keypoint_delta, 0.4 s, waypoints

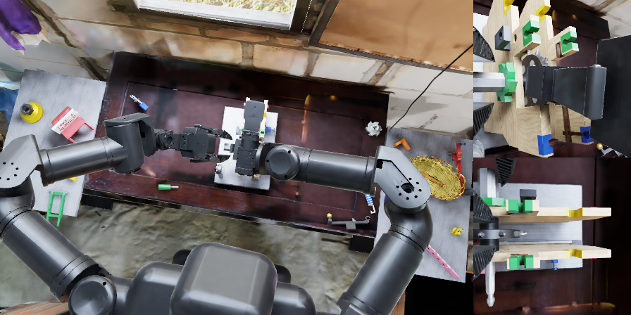R 39 1199 260, 4 96 26, 99 0 -14, 24. L -29 1222 270, 70 71 7, -12 21 -97, 42. Camera 1376, 0 98 19, 100 0 0

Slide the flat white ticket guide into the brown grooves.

R514442486491499499482502503 L458478492494506502480513513
